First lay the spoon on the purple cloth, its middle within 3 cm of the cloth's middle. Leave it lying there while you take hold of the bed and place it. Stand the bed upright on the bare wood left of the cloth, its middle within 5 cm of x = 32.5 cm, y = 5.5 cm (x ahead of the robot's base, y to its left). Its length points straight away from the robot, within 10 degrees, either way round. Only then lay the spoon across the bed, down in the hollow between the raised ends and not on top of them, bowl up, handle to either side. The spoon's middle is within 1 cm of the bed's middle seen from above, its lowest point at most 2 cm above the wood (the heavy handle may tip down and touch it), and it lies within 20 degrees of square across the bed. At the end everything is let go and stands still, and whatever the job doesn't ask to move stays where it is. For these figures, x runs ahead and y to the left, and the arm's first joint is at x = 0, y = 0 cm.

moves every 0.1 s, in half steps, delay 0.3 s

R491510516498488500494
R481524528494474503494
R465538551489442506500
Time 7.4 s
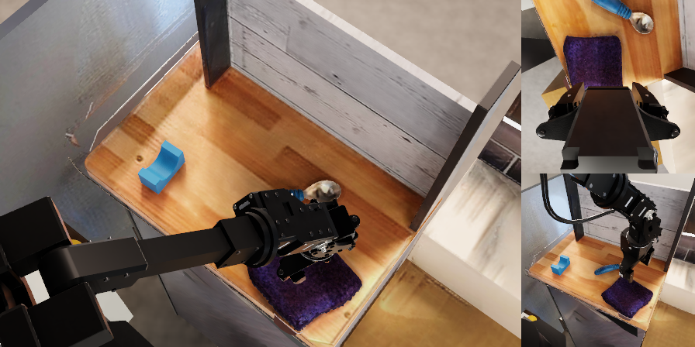C567 R515698306509599514420516443056

R457548565487418504500
R452552570484408503500
R453552565482406501500
R453556567482408499500
R453562567483410497500
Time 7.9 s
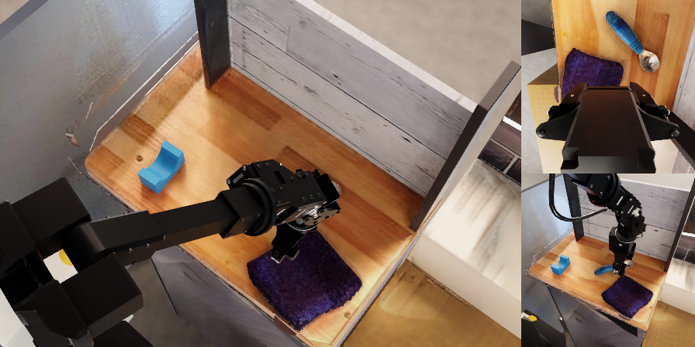C567 R509705319501599510458510410051

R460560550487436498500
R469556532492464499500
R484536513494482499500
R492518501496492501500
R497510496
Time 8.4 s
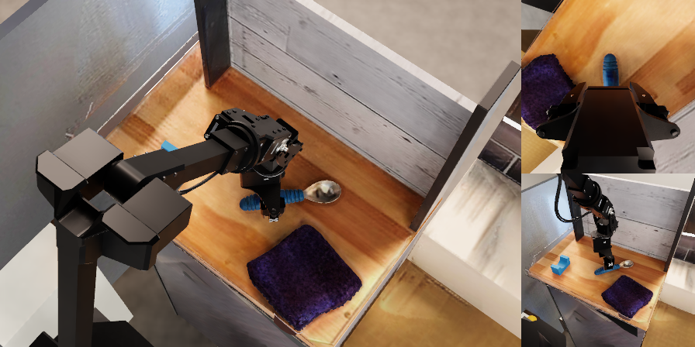C567 R501716334501600502517502401051

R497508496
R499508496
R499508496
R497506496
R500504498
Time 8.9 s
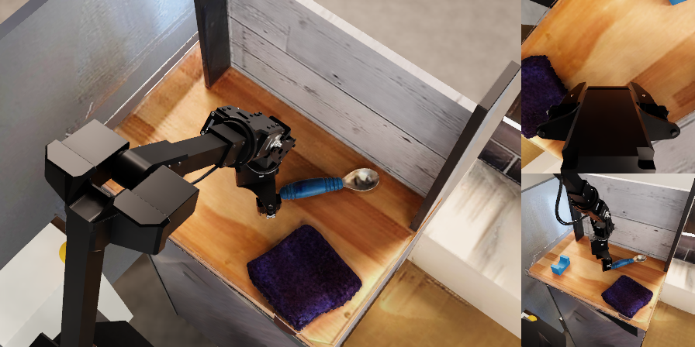C567 R500718334501600501520501402051

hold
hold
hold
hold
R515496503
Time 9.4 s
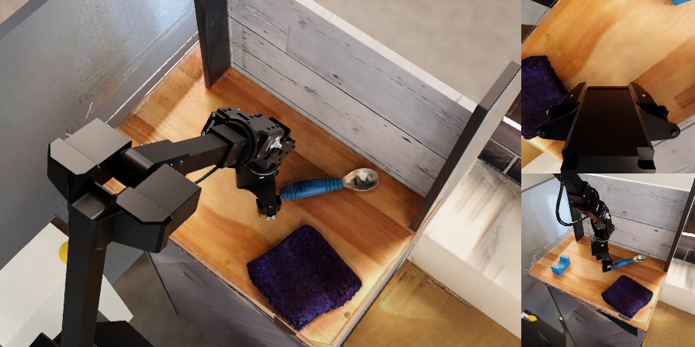C567 R500718334501600500520500402051

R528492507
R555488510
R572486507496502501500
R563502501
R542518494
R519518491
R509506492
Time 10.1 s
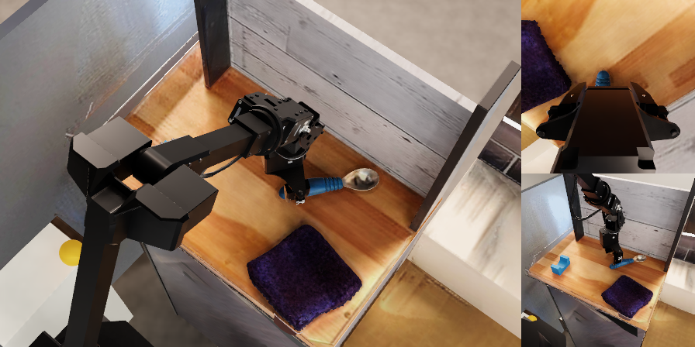C567 R511716339503600502524501403051

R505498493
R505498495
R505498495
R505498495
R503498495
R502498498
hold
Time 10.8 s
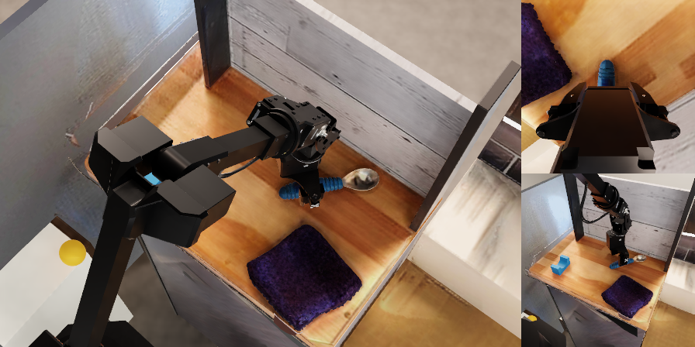C567 R513719338502600501523500403051

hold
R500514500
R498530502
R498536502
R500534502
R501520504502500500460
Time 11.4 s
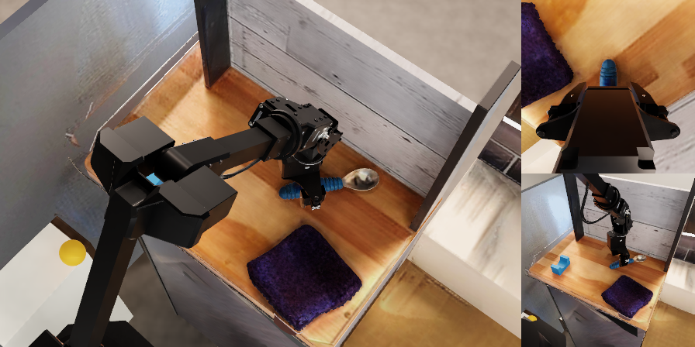C567 R513721337501600499522499402051

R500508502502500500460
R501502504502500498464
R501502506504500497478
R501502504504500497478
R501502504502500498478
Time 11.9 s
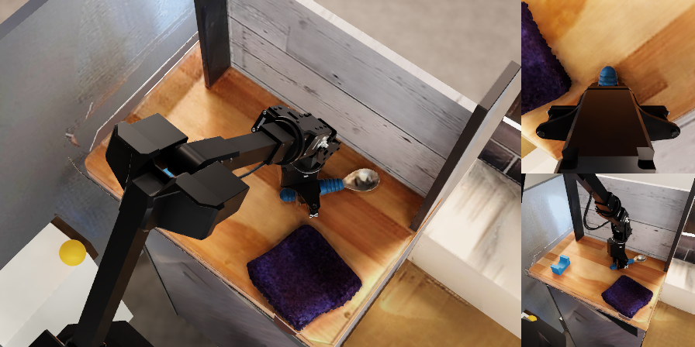C567 R513725337500600498522498403022

R498482502
R498466502500502500490
R498458502
R498456502
R498472500
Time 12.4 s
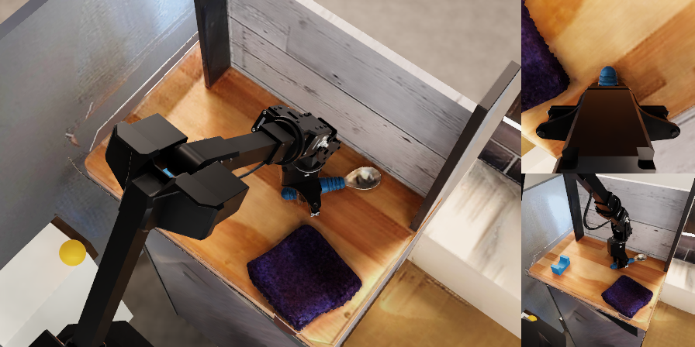C567 R513723338502600500522499403022

R498488500
R498496498
R496498499
R498496498
R498496498
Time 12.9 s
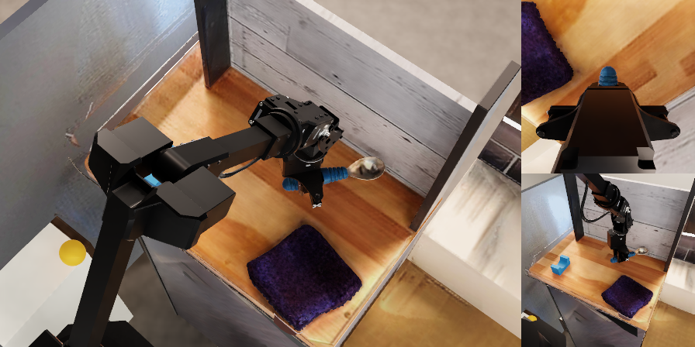C567 R514718338502600500522500403022

R498496500
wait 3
R500498490500514500490
R498498480500530500490
R497498470502554500490
R499500462502576500490
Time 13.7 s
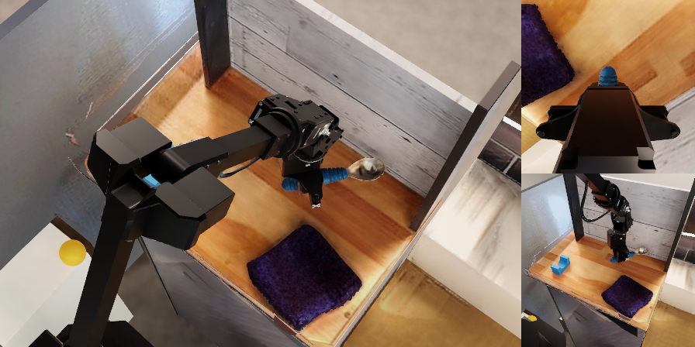C567 R513717338502600500518500402022

R501498463502584500490
R502498465502586500490
R502498465502586498490
R502500467504586497490
R500502465504588497490
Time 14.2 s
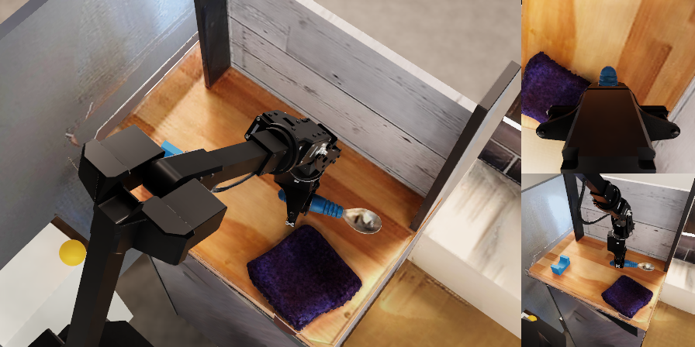C567 R512717329500600498460498408022

R501502461502588498490
R499512464502572500490
R500520465502558500490
R500526478502534500490
R500532490502510500490
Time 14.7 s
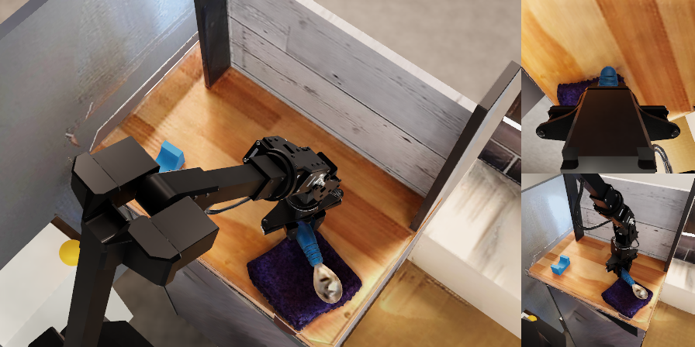C567 R511717319499600498405499469022

R499522496
R497512496
R500506498502504500520
R500506498502504500519
R500506498500502502515
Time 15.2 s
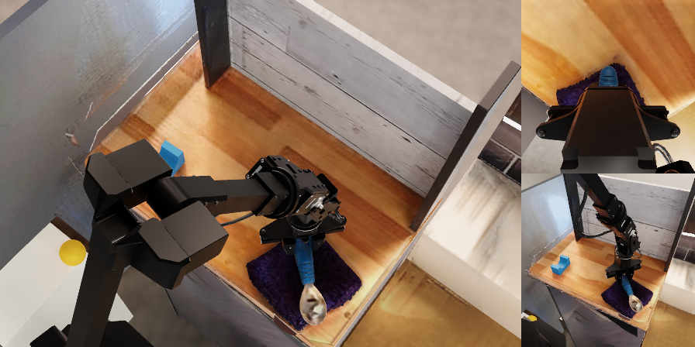C567 R511721317500600499402500482022

R500506498
hold
hold
hold
hold
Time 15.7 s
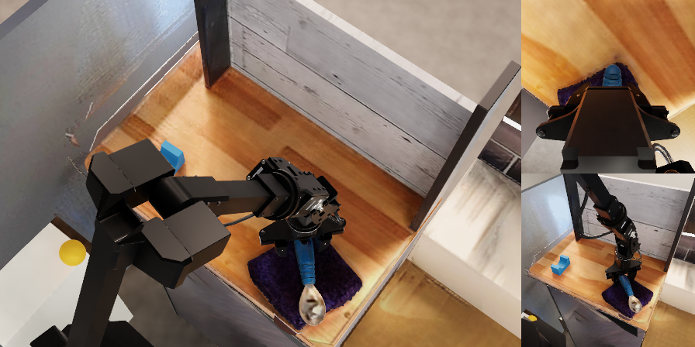C567 R511721316500600499401500483040

hold
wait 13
R498476502500506500500
R494452503500510500500
R464444523502522498516
R435446542502534498516
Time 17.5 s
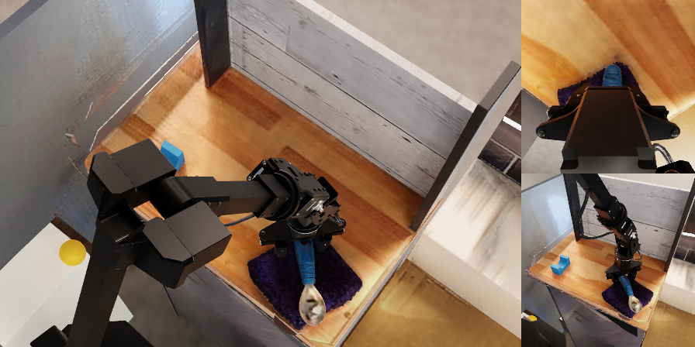C567 R511721316499600500401499484040

R401470561500536500508
R385492572498540500500
R375502574498540502500
R375504574500538500500
R378508569498532500500
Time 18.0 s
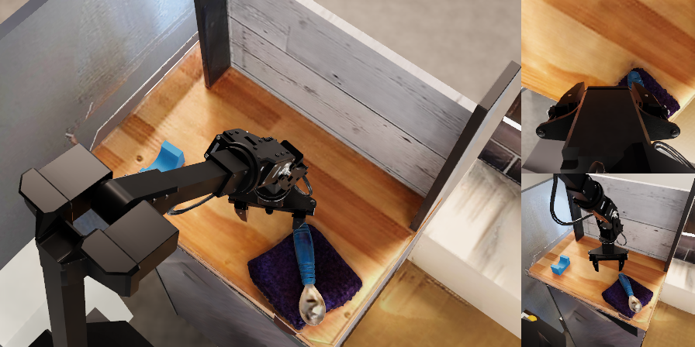C567 R496712326499600502403499525055

R378512567498526500500
R410520551500514500500
R437526532498498500500
R468516514
R485506507
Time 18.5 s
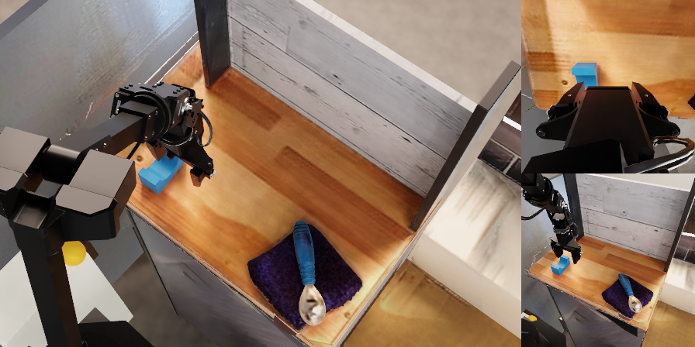C567 R468715342497600502418496556055

R493500505
R495500505
R495498505
R495498505
R496498503
hold
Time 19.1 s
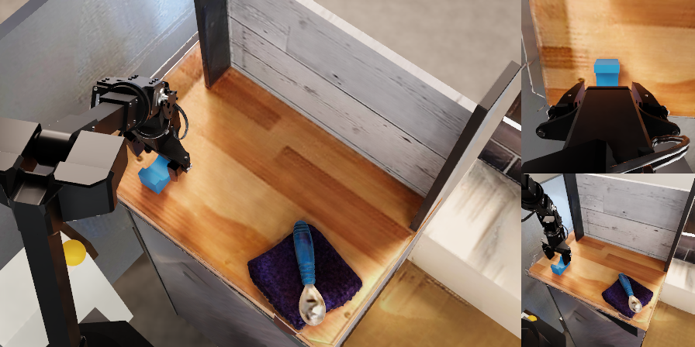C567 R465717343496600500418497557055

hold
hold
R502520500501500496500
R504542501
R499548494
R499542492
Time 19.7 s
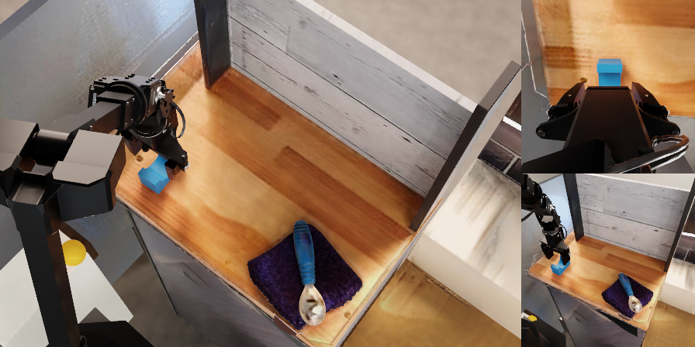C567 R465717344498600502418497557055

R501524494496502499460
R499510494496500499460
R497502496498500500460
R499502496498500500470
R499502496498500500470
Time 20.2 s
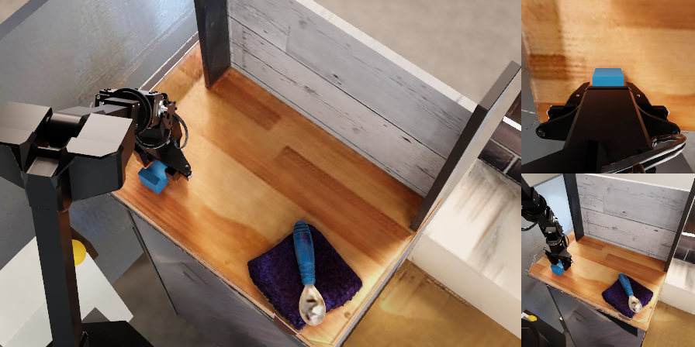C567 R465725344499600501418499557030

R499502496498500500470
R500484498
R500468498
R499462496
R499460496
R500474498
R500488498
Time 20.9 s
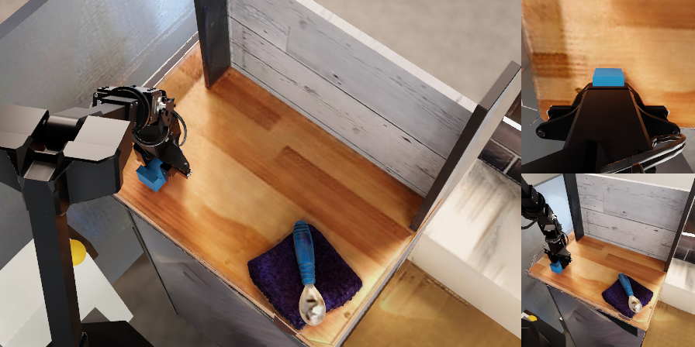C567 R465722344499600501418499557030

R499496496
R499498496
R499498496
R499498496
R499498496
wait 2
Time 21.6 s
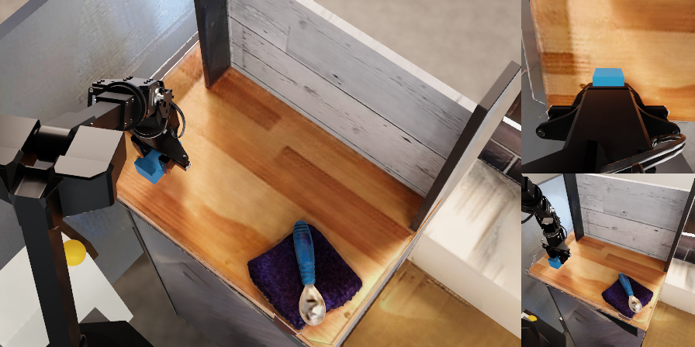C567 R465718344500600502418499557030

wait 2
R524500498
R548502495500502500490
R596504491500512500490
R634506488498520500490
R638516487498522502490
R625528485498520502490
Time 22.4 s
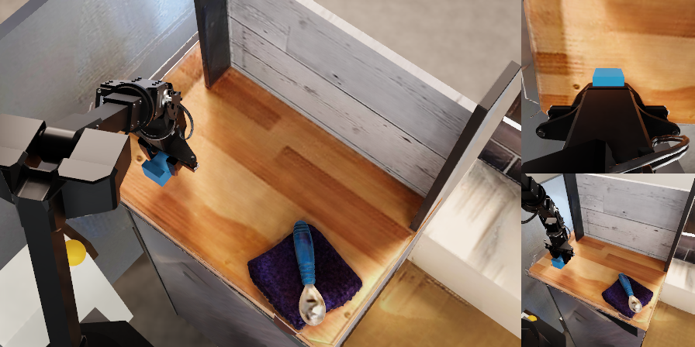C567 R472718343500600501416499555030

R575538486498516500490
R533540492500510500490
R512524498
R509510503
R507502507504500499520
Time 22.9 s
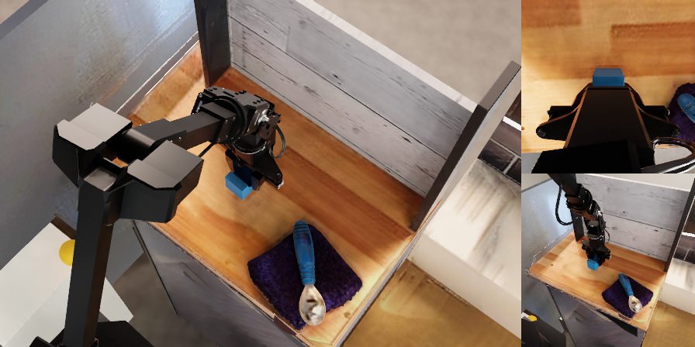C567 R494723340499600498423500564030

R507502507504500499520
R509502506504502499516
R507502503
R504502501
hold
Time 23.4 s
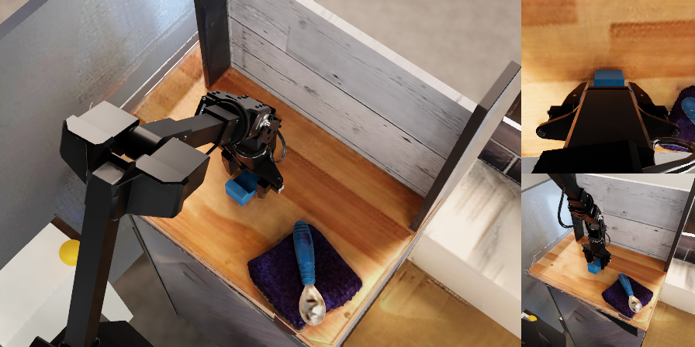C567 R495725340499600498423500564049

hold
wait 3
R500472500
R500444500
R510426488500462500500
R518420474500424500500
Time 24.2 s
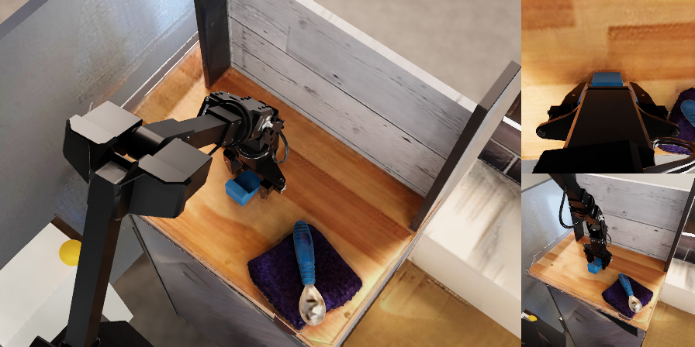C567 R495725340499600499424500564049

R528448454502414500500
R534478441500410500500
R550502416498436500500
R563510397498460502500
R553518413498486500500
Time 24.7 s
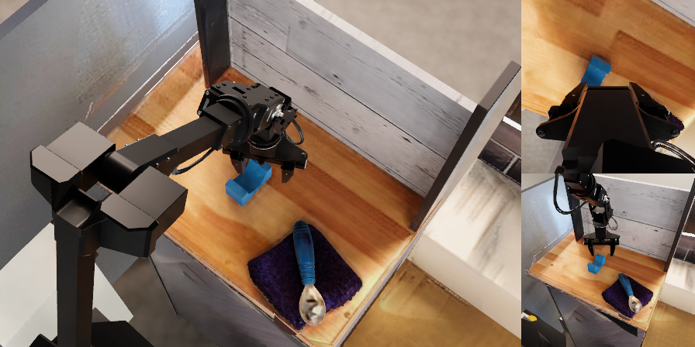C567 R501711334500600500400500502049

R538528438500506500500
R516520467
R501510484
R495504493
R495502497
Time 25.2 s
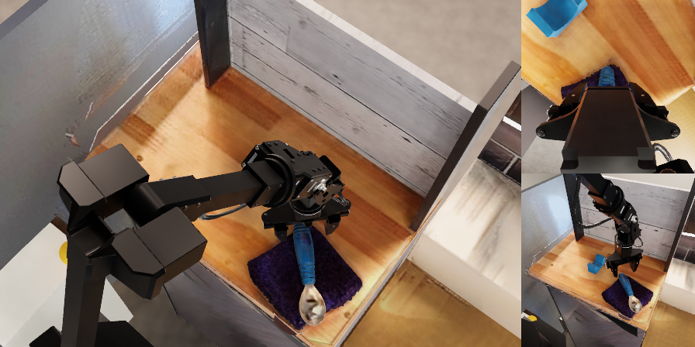C567 R513715318501600500401501484049

R495502497
R495502497
hold
hold
hold
